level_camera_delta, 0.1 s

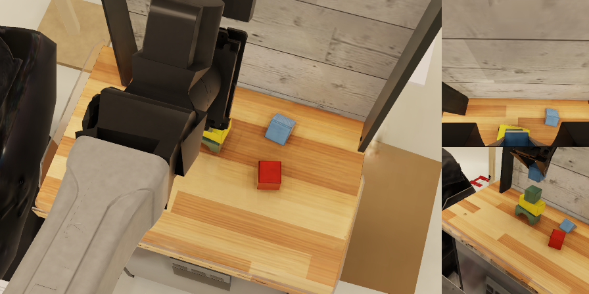R -19 612 302, 20 71 68, 96 0 -27, 27. Camera 753, 0 93 36, 100 0 0

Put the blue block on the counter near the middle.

R500501498500499500495
